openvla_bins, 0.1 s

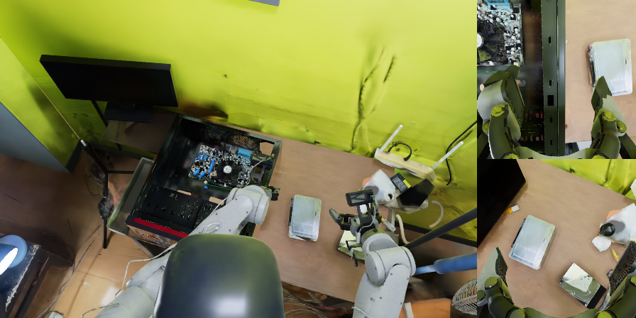R 336 141 1144, -15 -49 86, 98 -18 7, 121. L 86 91 1226, 25 -13 96, 94 26 -21, 75. Camera 1368, 1 -42 -91

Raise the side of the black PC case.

128 128 128 128 128 128 255 128 129 131 128 128 128 159
